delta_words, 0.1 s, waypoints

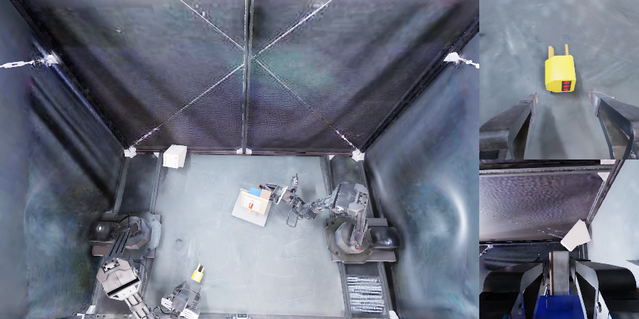R 102 1116 427, -82 -2 58, -3 100 -1, 21. L -188 1214 17, 34 51 79, 92 0 -39, 57. Camera 1251, 0 90 44, 100 -1 0

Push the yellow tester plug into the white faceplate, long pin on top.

R away 1 tipaway 0 close 21 L right 1 away 3 tipaway 1 open 1
